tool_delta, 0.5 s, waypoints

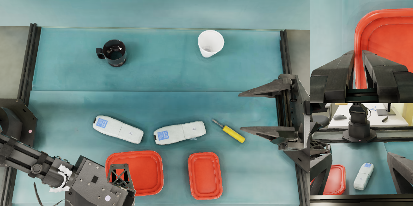R 186 544 147, -100 1 4, 4 0 100, 67. L -84 779 -24, -4 100 -1, -7 0 100, 8. Camera 835, 0 96 29, 100 0 0

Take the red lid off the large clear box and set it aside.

R501500500500500500500 L497498480500501499492
